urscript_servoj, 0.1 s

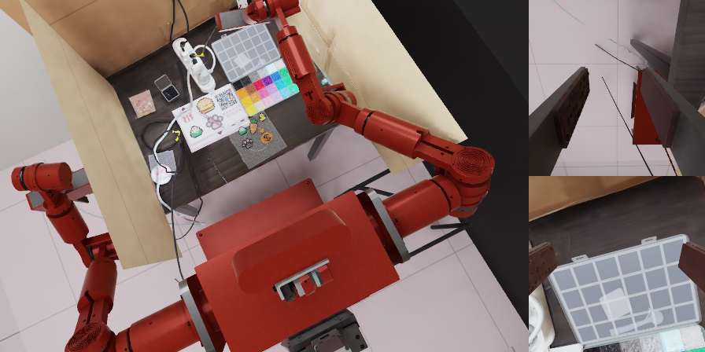R joints -31 115 119 -47 -37 70 10, 688 -190 133, 50 -1 -87, -19 -98 -10, 94. L joints -123 -87 102 -110 -15 141 -21, 398 414 100, 0 -1 -100, 0 -100 1, 40. Camera 72 25 1142, 16 -7 -99, -43 -90 0
servoj([-0.5365, 2.0004, 2.0722, -0.8237, -0.6458, 1.2156, 0.1777]) # right
rq_move(0) # right
servoj([-2.1503, -1.5209, 1.7833, -1.9149, -0.2676, 2.4610, -0.3602]) # left
rq_move(148) # left

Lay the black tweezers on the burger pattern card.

servoj([-0.6113, 1.9991, 2.1003, -0.9560, -0.6384, 1.2101, 0.2691]) # right
rq_move(150) # left
